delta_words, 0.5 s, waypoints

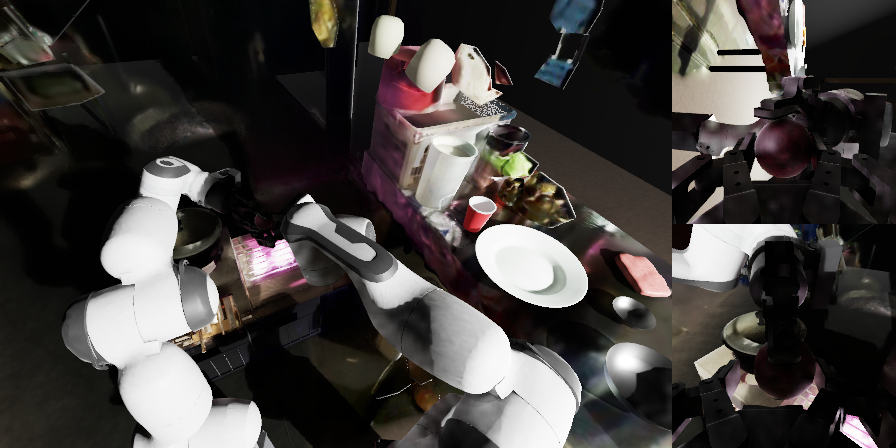R -183 594 583, -82 35 44, 47 0 88, 66. L -182 584 589, 88 21 -42, 19 -98 -9, 46. Camera 1114, 2 71 71, 100 -3 0

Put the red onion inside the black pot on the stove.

R right 3 up 7 away 4 tipaway 1 close 1 L down 2 near 1 tipaway 0 close 40
